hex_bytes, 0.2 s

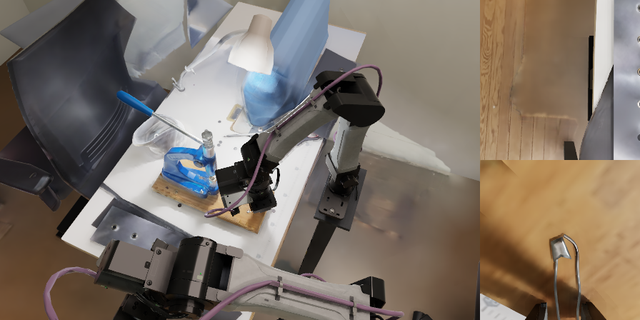R 55 940 471, 8 100 2, -30 1 95, 16. L -163 654 169, -45 87 18, 37 0 93, 90. Camera 977, 0 83 55, 100 0 0

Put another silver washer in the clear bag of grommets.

78887E784800864A70D14800800800800800800000
